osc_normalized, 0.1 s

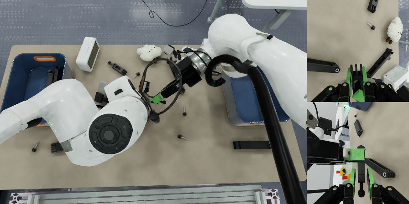R 520 -32 120, -48 79 -38, 48 -13 -87, 27. L 523 11 124, 49 -13 -86, 83 -25 51, 22. Camera 300 3 717, 33 -4 -94, -2 -100 3

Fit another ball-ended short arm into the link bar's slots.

[0.000, 0.000, 0.000, 0.001, 0.002, -0.003, 1.00, 0.000, 0.000, 0.000, 0.000, 0.000, 0.000, 1.00]
